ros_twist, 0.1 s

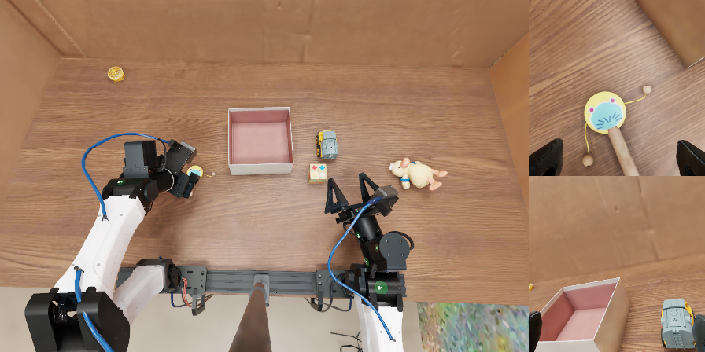R 237 -199 210, 95 30 0, 29 -89 -34, 93. L 283 218 109, 48 -26 -84, -49 -87 -1, 70. Camera 26 3 843, 32 0 -95, 2 -100 1

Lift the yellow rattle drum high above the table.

right_twist: {linear: {x: 0.000, y: 0.000, z: 0.000}, angular: {x: 0.00, y: 0.00, z: 0.00}}
right_gripper: {position: 0.093}
left_twist: {linear: {x: 0.026, y: 0.006, z: -0.050}, angular: {x: 0.35, y: 0.61, z: -0.18}}
left_gripper: {position: 0.070}
